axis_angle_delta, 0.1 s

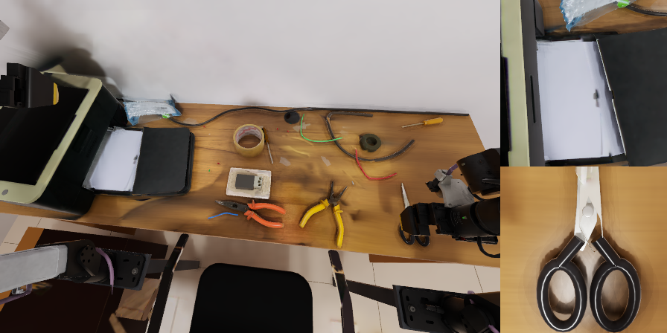R 170 -366 60, 5 2 -100, 0 -100 -2, 84. L 277 443 319, 48 1 -87, -2 -100 -2, 94. Camera 54 4 559, 42 10 -90, 11 -99 -6

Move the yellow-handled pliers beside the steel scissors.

right position: -1.2 -0.3 1.4; rotation: -0.28 0.96 0.00 3.2; gripper: 9.4
